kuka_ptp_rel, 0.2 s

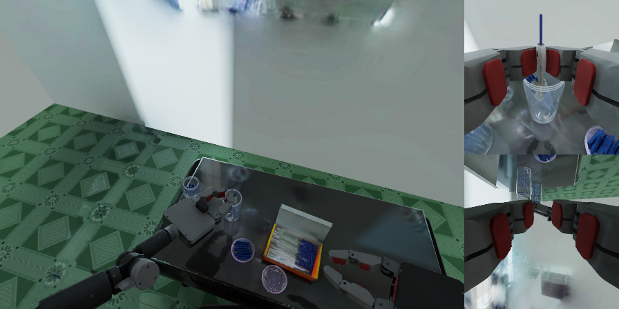R joints -150 56 -83 102 -48 52 46, 270 -268 292, 50 78 -37, -84 54 1, 33. L joints -89 -100 133 -57 -28 -10 35, 556 16 188, 72 -62 -31, -66 -75 -3, 13. Torso joints 29. Base. Camera 81 0 944, 67 0 -74, 1 -100 1

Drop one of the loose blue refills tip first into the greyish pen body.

R: GRIP(33.5)
L: PTP_REL {A1 -0.24, A2 0.00, A3 0.37, A4 0.80, A5 -0.17, A6 -0.65, A7 -0.15}
L: GRIP(12.9)
